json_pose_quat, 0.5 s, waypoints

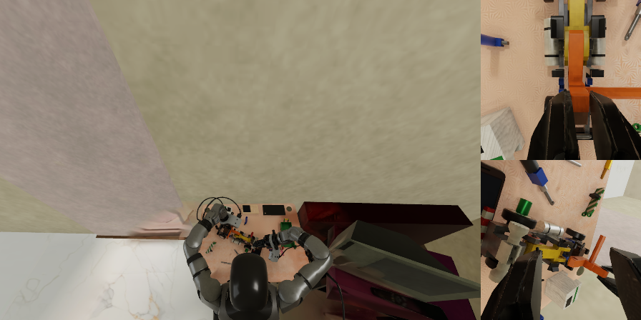R 228 -52 139, -5 75 -66, -16 65 74, 45. L 319 85 124, -14 -35 -93, -92 38 -1, 12. Camera -55 50 1145, 64 0 -77, 2 -100 2
{"right": {"position": [0.228, -0.052, 0.139], "rotation": [0.009, -0.086, 0.908, 0.410], "gripper": 0.045}, "left": {"position": [0.319, 0.085, 0.124], "rotation": [0.157, 0.544, -0.817, 0.109], "gripper": 0.012}}

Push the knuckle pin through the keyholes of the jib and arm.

{"right": {"position": [0.199, -0.012, 0.101], "rotation": [0.089, -0.278, 0.935, 0.203]}, "left": {"position": [0.319, 0.088, 0.121], "rotation": [0.158, 0.547, -0.816, 0.104], "gripper": 0.000}}
